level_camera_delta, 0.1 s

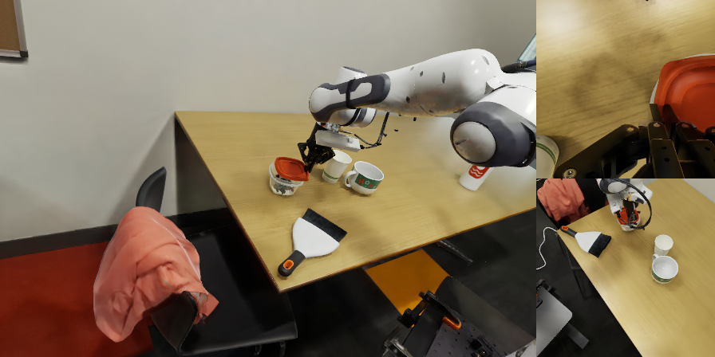R 301 555 913, -2 100 0, -99 -2 -15, 7. Camera 666, 16 56 81, 96 -28 0

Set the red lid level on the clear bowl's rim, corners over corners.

R491494507500504498493
